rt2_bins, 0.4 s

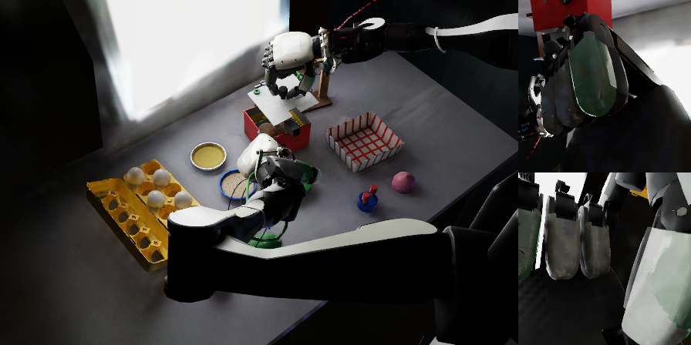R 554 -27 156, -23 50 -83, -67 -70 -23, 18, tips 37 93 76, 40 48 81, 23 72 13, 39 70 1, 56 70 -11. L 367 66 139, 1 -92 -39, 98 9 -18, 80, tips 19 -126 78, 19 -20 83, 15 -74 14, 32 -74 2, 48 -75 -9. Camera -154 505 959, 52 -34 -78, -55 -84 0

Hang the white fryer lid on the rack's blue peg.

0 122 100 154 68 93 179 255 128 128 128 128 128 128 128 128 128 128 128 128 128 128 128 133 173 102 208 99 82 68 129 131 128 129 125 128 128 128 128 128 128 128 128 128 128
